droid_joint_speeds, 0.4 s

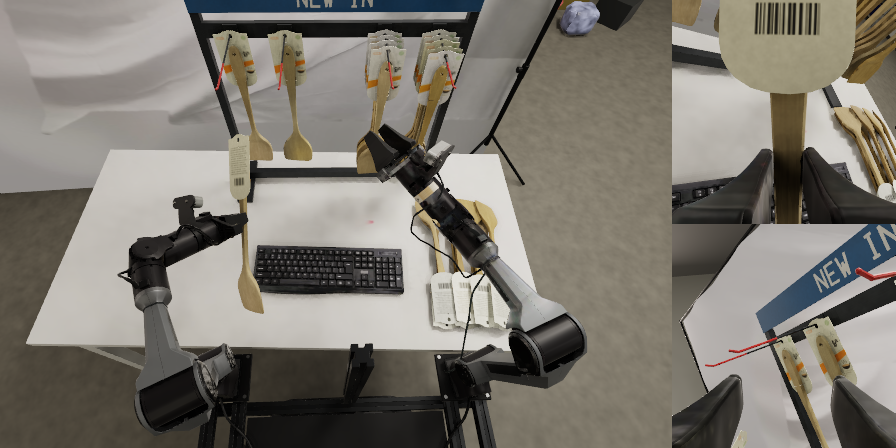R joints 13 81 -64 -32 -38 59, 369 -63 492, 68 64 35, 73 -56 -39, 49. L joints 25 62 -49 -63 65 49, 291 243 305, 68 -57 -47, -29 -79 54, 17. Camera -146 24 1016, 51 0 -86, 0 -100 0

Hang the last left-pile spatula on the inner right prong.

[-0.02, 0.01, -0.05, -0.29, -0.18, 0.48, 0.50, -0.24, -0.08, -0.02, -0.23, 0.01, 0.03, 1.00]
